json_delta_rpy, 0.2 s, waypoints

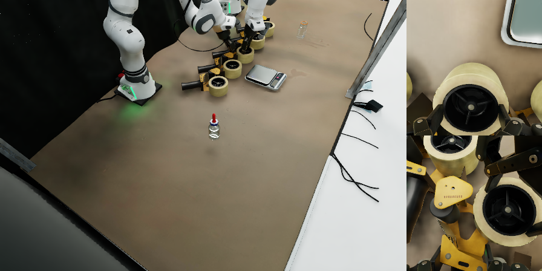R 270 1 60, 22 35 -91, 84 -55 0, 59. L 356 17 69, -17 -2 -99, 10 -100 0, 78. Camera 851 -1134 867, -37 48 -80, 84 54 -6

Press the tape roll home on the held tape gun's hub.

{"right": {"position": {"x": -2.0, "y": -2.5, "z": -1.2}, "rotation": {"roll": 0.1, "pitch": 0.0, "yaw": -0.1}, "grip": 0.27}, "left": {"position": {"x": 23.0, "y": 19.3, "z": 53.7}, "rotation": {"roll": 0.3, "pitch": -0.6, "yaw": 0.1}}}
